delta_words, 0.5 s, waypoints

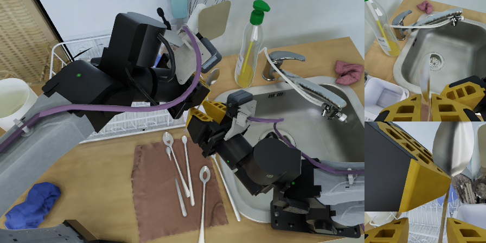R 13 478 287, -57 -5 82, 76 36 54, 31. L 19 443 314, 71 60 36, 48 -3 -88, 4. Camera 882, -4 88 48, 100 5 0

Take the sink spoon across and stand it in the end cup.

R right 79 up 2 away 10 tipnear 1 ccw 4 tipright 7 close 1 L left 3 down 3 away 1 tipnear 1 tipleft 1 close 4
